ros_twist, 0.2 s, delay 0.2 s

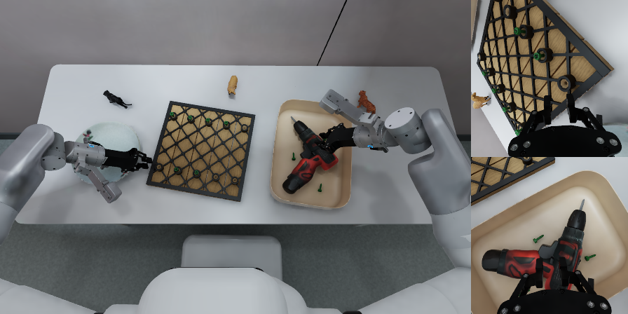R 439 -267 172, 29 41 -87, 81 -58 0, 21. L 395 262 79, 9 -69 -72, -44 62 -65, 20. Camera 138 -9 909, 32 -1 -95, 0 -100 1

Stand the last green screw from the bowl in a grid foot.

right_twist: {linear: {x: 0.000, y: 0.000, z: 0.000}, angular: {x: 0.00, y: 0.00, z: 0.00}}
right_gripper: {position: 0.020}
left_twist: {linear: {x: 0.028, y: 0.125, z: -0.024}, angular: {x: 0.60, y: -0.72, z: -0.90}}
left_gripper: {position: 0.020}
